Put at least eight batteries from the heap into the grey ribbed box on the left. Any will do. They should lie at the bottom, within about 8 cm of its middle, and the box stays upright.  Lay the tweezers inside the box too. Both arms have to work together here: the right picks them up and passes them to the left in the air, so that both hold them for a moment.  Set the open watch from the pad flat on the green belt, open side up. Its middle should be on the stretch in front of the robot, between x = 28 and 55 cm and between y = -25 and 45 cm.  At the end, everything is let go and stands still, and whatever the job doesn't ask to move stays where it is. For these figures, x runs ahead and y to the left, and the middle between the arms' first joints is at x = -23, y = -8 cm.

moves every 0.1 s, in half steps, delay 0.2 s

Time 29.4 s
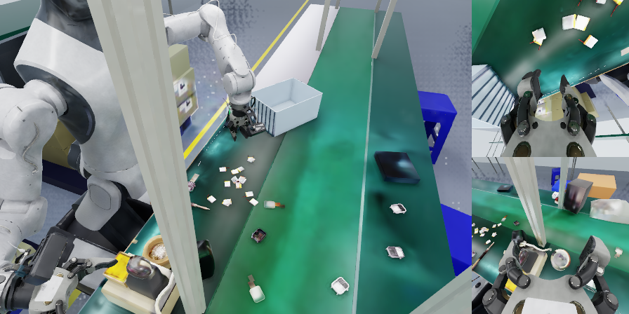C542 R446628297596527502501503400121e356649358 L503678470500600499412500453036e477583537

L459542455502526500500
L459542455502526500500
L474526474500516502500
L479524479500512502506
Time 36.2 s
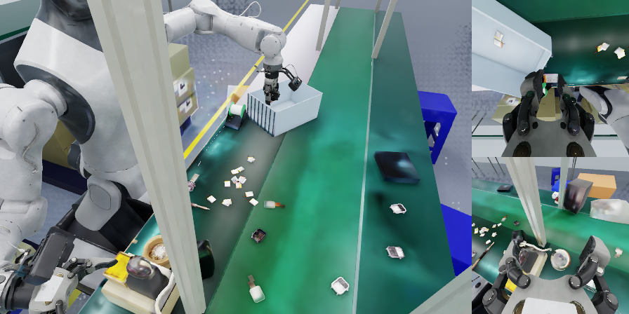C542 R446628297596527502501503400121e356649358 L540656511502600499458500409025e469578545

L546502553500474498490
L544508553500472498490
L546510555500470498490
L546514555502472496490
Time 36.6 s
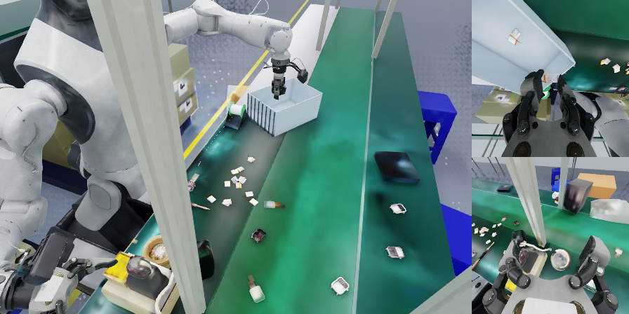C542 R446628297596527502501503400121e356649358 L550655523503600499478500402025e473579541

L546518555502472496490
L542524553502470494490
L542528553501470492490
L540534551503472492490
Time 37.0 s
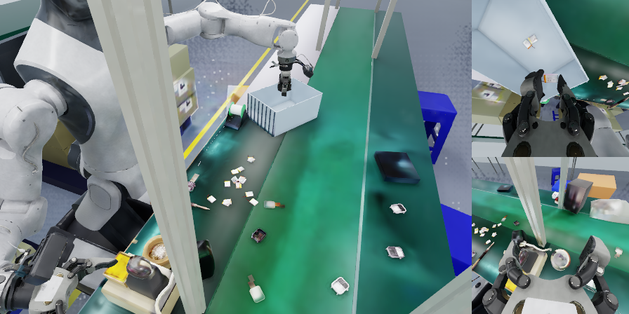C542 R446628297596527502501503400121e356649358 L558657532506600500496500400025e477580537

L539540547503472490490
L533548544503472488490
L529554544505472486490
L523560537507476485490
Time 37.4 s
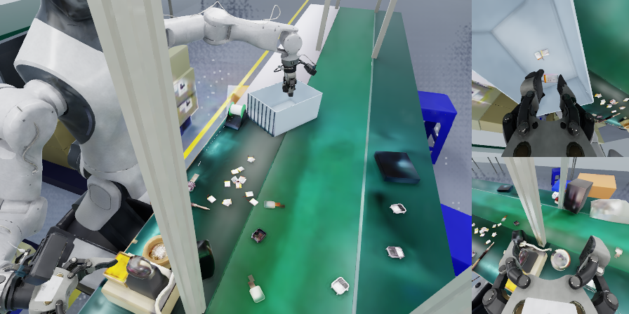C542 R446628297596527502501503400121e356649358 L568665542515599503518500402025e482585531

L518564529507478485490
L514570523505480484490
L510572521507482481490
L499548514505490492490
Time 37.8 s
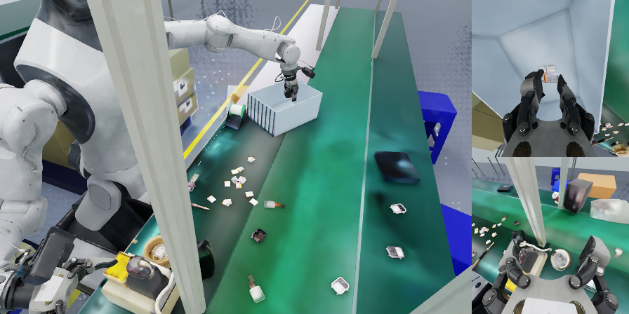C542 R446628297596527502501503400121e356649358 L573675547525596509532501405025e483590529

L494542504504494494490
L502542506503492490490
L496548504505494492490
L496530504504496494490
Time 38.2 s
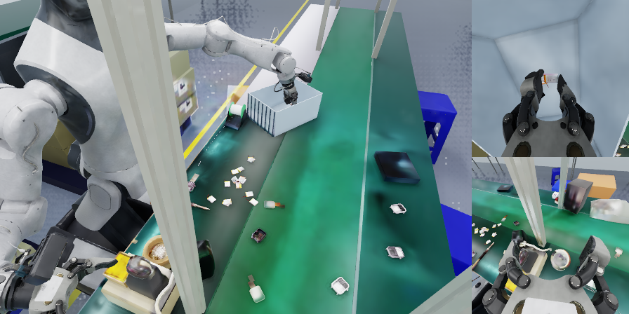C542 R446628297596527502501503400121e356649358 L575685550534593515540500408025e481595530

L496526500502496496490
L496524504504496494490
L496526502504496496490
L494522500502498498490
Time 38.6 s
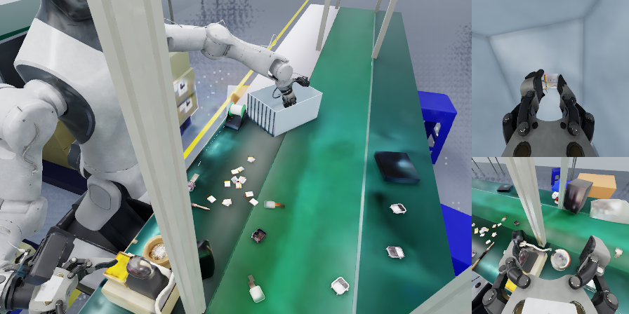C542 R446628297596527502501503400121e356649358 L575689550538591518543500410025e480597530

L496518502502498496490
L496518504504496496490
L496520504
L496518500502498498490
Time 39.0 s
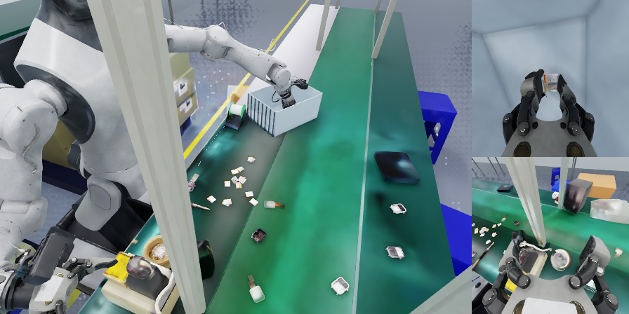C542 R446628297596527502501503400121e356649358 L575693550541589520545500411025e479599530

L498510502502500498514
L496506504500500500512
L496502504500500500510
L496502504
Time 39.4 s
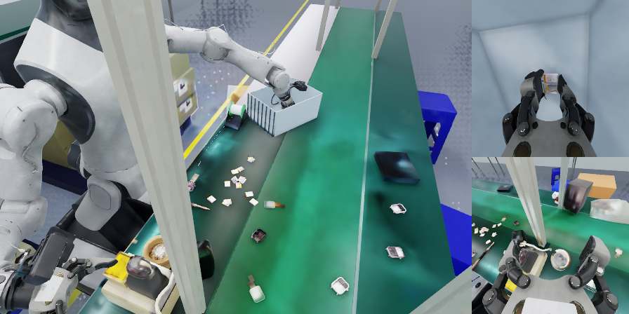C542 R446628297596527502501503400121e356649358 L575695550542588520545499411029e479600530

L496504504
L498504502
hold
hold
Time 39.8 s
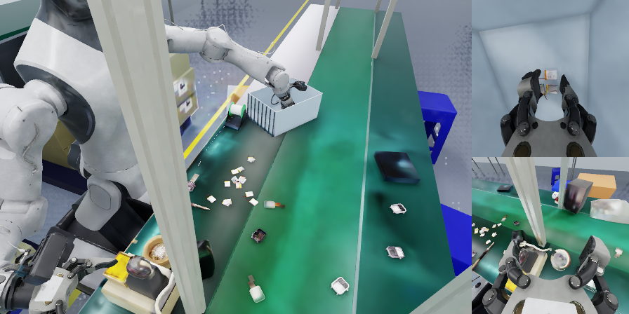C542 R446628297596527502501503400121e356649358 L575695550542588520545499411035e479600530

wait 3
L498460500497506510500
L498418500495512518500
L506380498493516519500
L503376488492520523500
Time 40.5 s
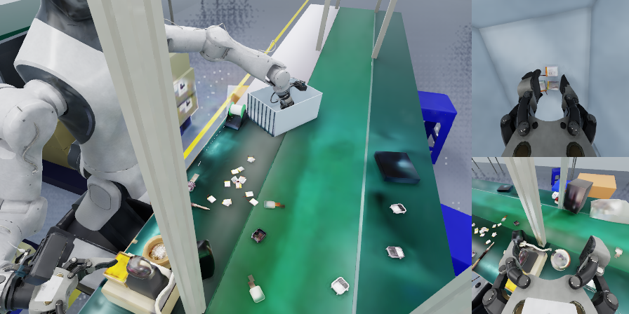C542 R446628297596527502501503400121e356649358 L573689550535592517541501409035e480596530

L498380474492524523500
L494382468494526523500
L485398453495530520500
L482412443495530518500
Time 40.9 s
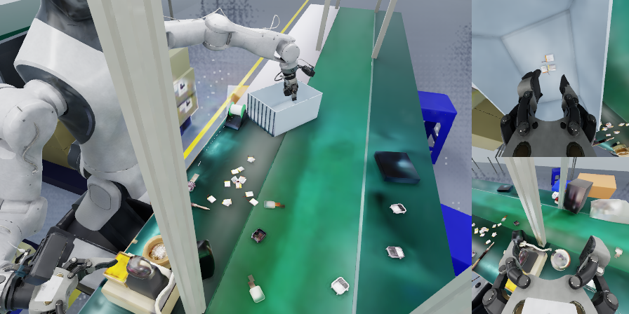C542 R446628297596527502501503400121e356649358 L571669546522597508527502404035e482587531

L478438437495530514500
L478454439499528510500
L474470440499528510500
L474476438499528508500
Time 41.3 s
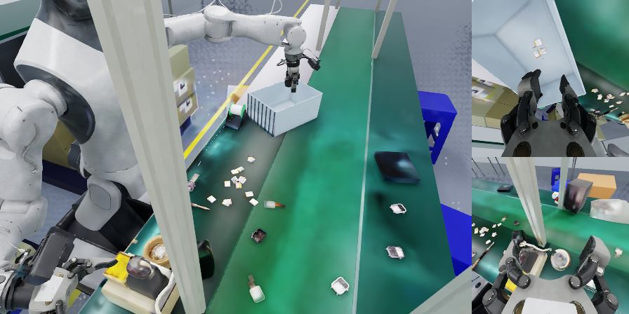C542 R446628297596527502501503400121e356649358 L566653534510600502505501400035e482580531

L472486438500526506500
L469492436500526506500
L467500436500526506500
L469502436500524504500
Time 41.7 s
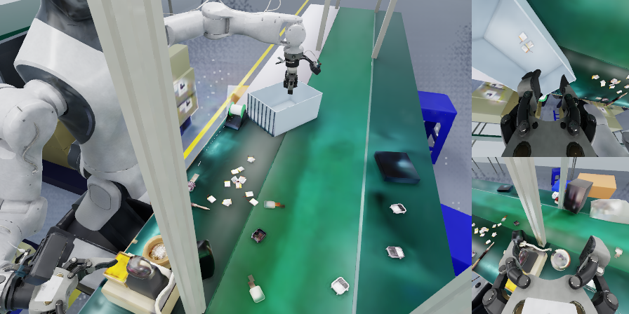C542 R446628297596527502501503400121e356649358 L562650523505600500489500401035e481578533

L469508436500524502500
L469510436500524502500
L468514438500524502500
L468518438502522502500
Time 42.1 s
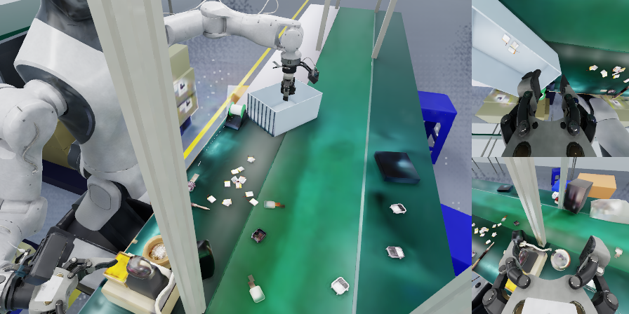C542 R446628297596527502501503400121e356649358 L556651509503600499472500404035e480578534

L468522438502522502500
L468522438500522502500
L468524438500522502500
L468524438502522500500
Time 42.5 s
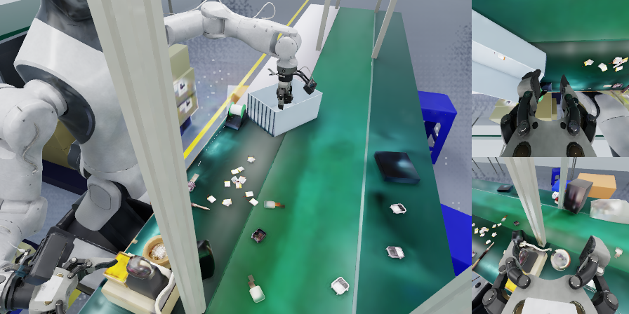C542 R446628297596527502501503400121e356649358 L549654495502600498456499410035e480578533

L467526436502524500500
L468526438502524502500e515494481
L468526440502522502500e516492477
L470522438500522502500
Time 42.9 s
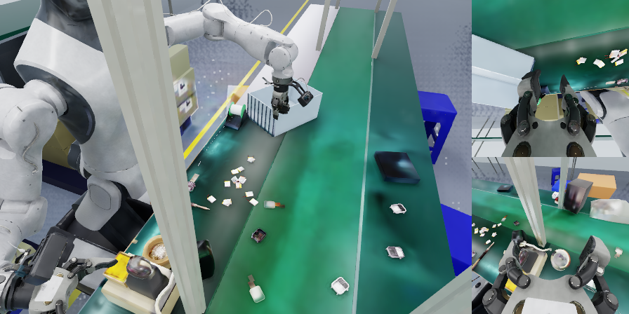C542 R446628297596527502501503400121e356649358 L544659483502600499443500418035e482579531

L470524438500522502500
L470528438500522502500
L468532440502522502500
L468530440502520500500
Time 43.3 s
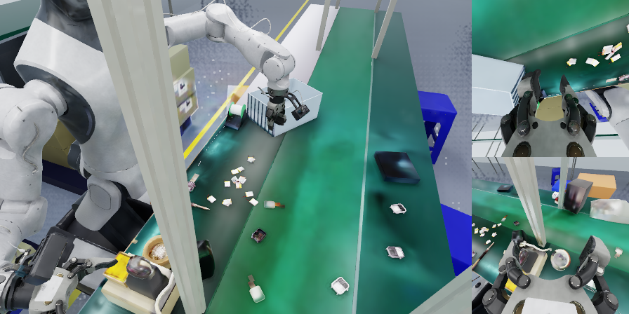C542 R446628297596527502501503400121e356649358 L539663472501600499433500425035e485579527

L466532440502520500500
L466532442500522502500
L468534442500522502500
L470534442502520502500
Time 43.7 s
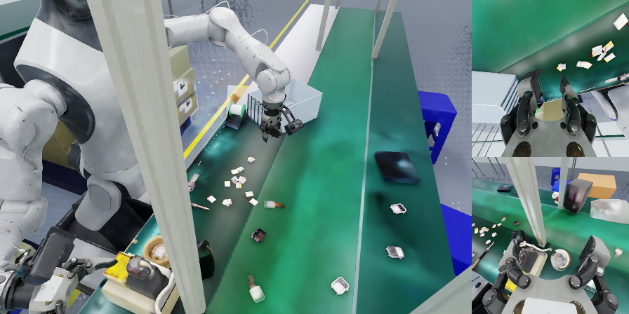C542 R446628297596527502501503400121e356649358 L533669459501600499424500435035e489581520

L468536442502520502500
L470536444502520502500
L472536448502520502505
L472536446502520500505
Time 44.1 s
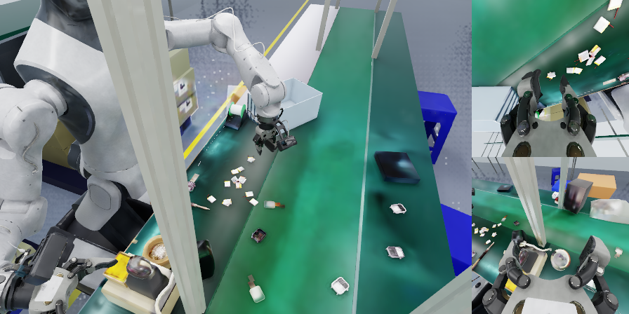C542 R446628297596527502501503400121e356649358 L527676446500600499415500448035e492584511

L472538446500518500500
L470540446500518502500
L472540448502518502500
L472540448502518500500
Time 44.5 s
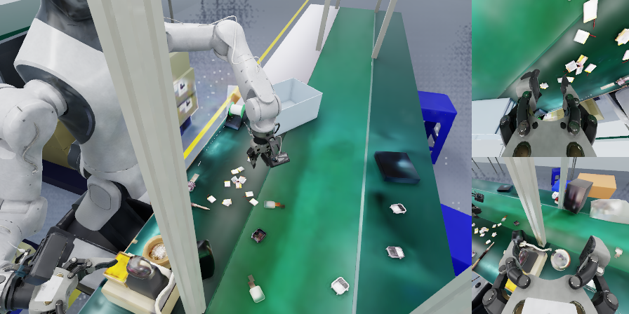C542 R446628297596527502501503400121e356649358 L522683434500600499409499459039e494588502

L482526469502512500500
L484524477502510500500
L488524475502510500500
L482526471502512502500
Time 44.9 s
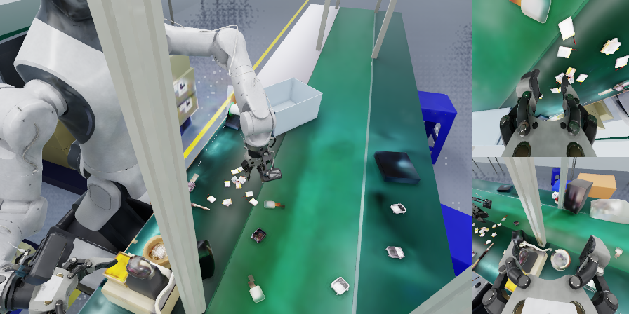C542 R446628297596527502501503400121e356649358 L518688426500600500405500468039e495591493

L491518483500506500500
L493514486500504500500
L493514488502506500500
L491514489502506500500
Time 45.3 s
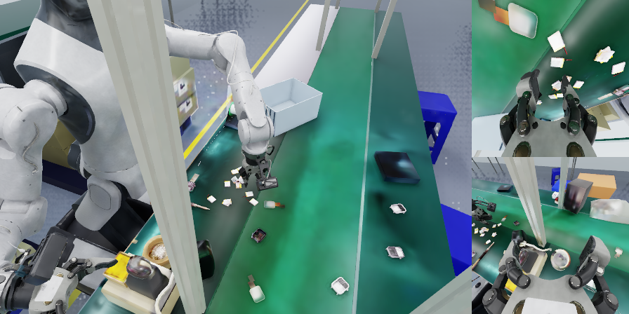C542 R446628297596527502501503400121e356649358 L516692421500600499404499473039e495593489

L493512490502504500500
L493512492500504500500
L493510492500506500500
L494512494
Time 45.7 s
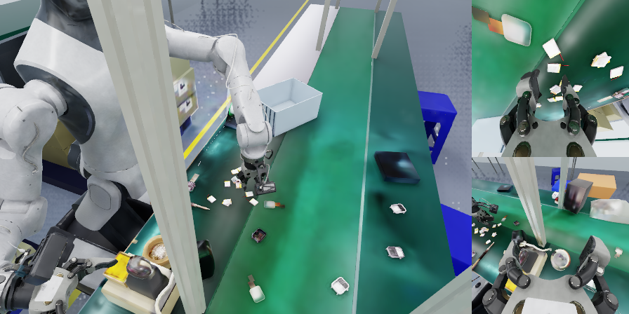C542 R446628297596527502501503400121e356649358 L515694418500600500403500475039e494595486

L496510494
L498506498
hold
hold
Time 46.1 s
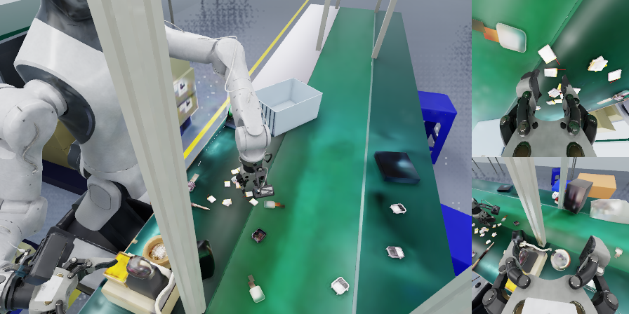C542 R446628297596527502501503400121e356649358 L514695417500600500403500477039e494596484

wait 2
L500512502502508500500
L500522502502512500500
L498524502500508500500
L498520502
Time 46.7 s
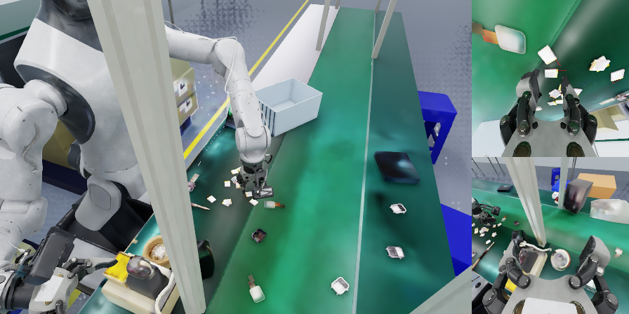C542 R446628297596527502501503400121e356649358 L514697417500600500402500482039e494596483

L500512502500500502460
L500504500500500502460
L500500500500500500473
L498500500500500500476
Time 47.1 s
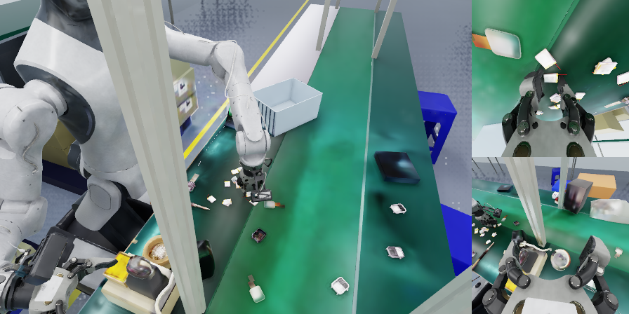C542 R446628297596527502501503400121e356649358 L514700417499600500401499483025e493598483

L498500500500500500476
L498500500500500500476
L502482506
L505464514
L511454515
L511456511
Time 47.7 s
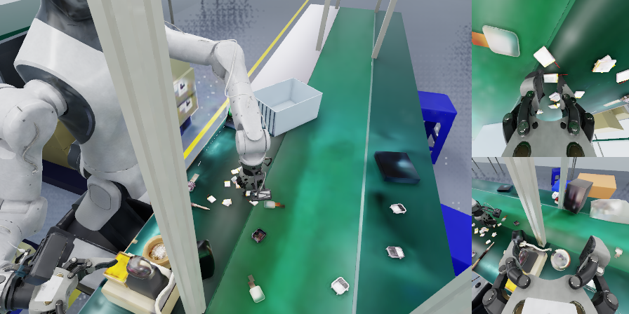C542 R446628297596527502501503400121e356649358 L514697419499600501401499483025e494596484

L506474506
L504488500
L500496498
L502496498
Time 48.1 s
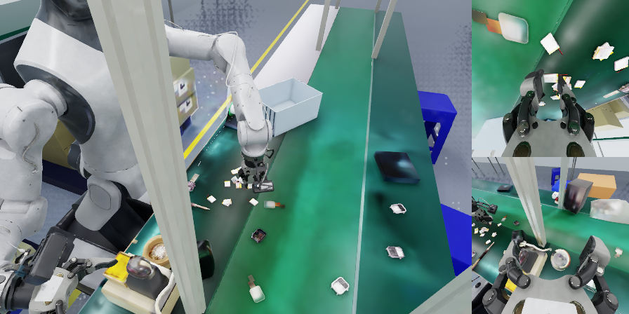C542 R446628297596527502501503400121e356649358 L515693421499600500401499483025e495593487

L502496498
L502496498
L502498500
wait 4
L512474529500486500490
L524448560500474500490
L538432582500468498490
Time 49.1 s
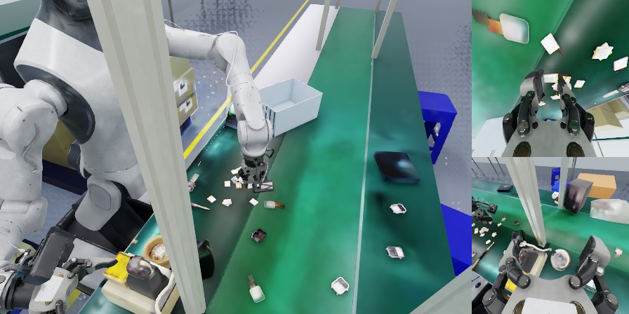C542 R446628297596527502501503400121e356649358 L515691421499600500402499481025e495592489

L536428586498466498490
L531438578498468498490
L529448568498472498490
L524458560500476500490
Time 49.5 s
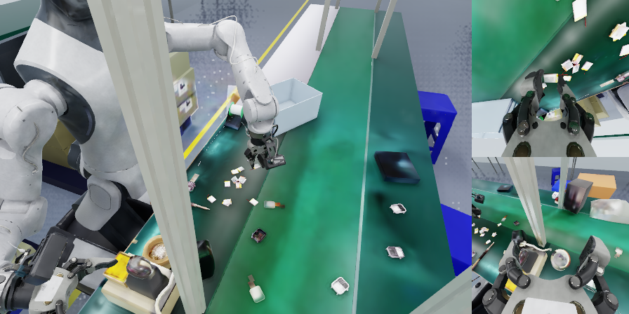C542 R446628297596527502501503400121e356649358 L522677439500600500410500457025e494585505

L526460558500476500490
L524462558500476500490
L524464558498476498490
L524466560498476498490
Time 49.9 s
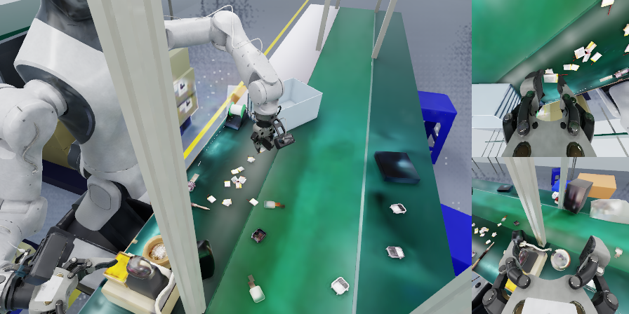C542 R446628297596527502501503400121e356649358 L526670449500600500417500444025e491581515

L524468560500476500490
L526470560500474500490
L528472560500474498490
L529474564500474498490
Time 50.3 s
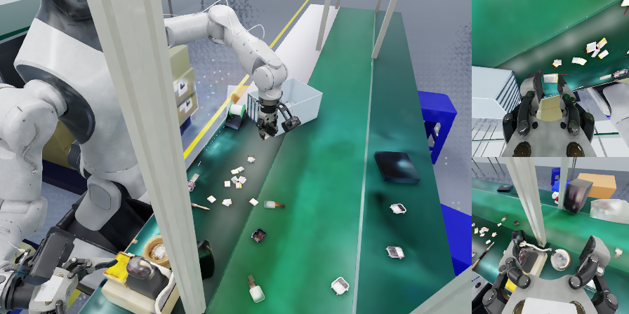C542 R446628297596527502501503400121e356649358 L531663463500600499430500429025e486578524

L527474564500474500490
L527476566500472500490
L529478566500472498490
L529480566500472498490
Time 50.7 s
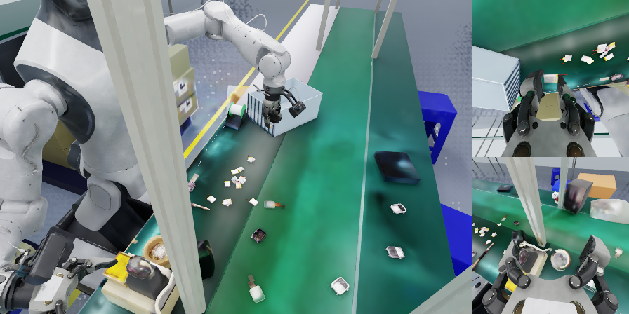C542 R446628297596527502501503400121e356649358 L536658474501600499442500419025e483577530

L529482568500472500490e483486519
L529486568498472500490e485486517
L529490572500472498490
L527492572502472498490
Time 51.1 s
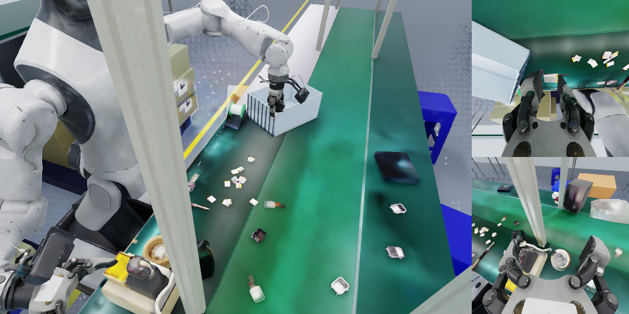C542 R446628297596527502501503400121e356649358 L542654488501600499461499408025e479575535

L527494570502472500490
L527498570500472500490
L527502570500470498490
L525506572502470498490
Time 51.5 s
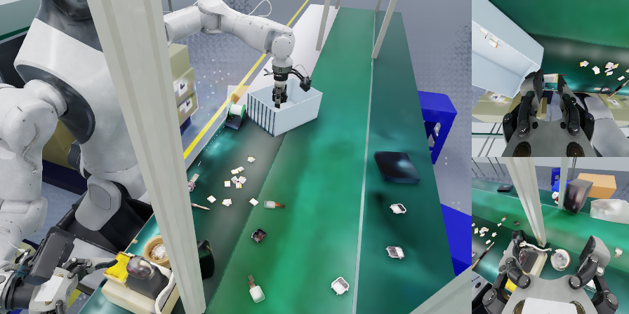C542 R446628297596527502501503400121e356649358 L547652500502600499477500403025e477575537

L525512572502472498490
L525518572502472498490
L523522573502470496490
L523526571502472494490
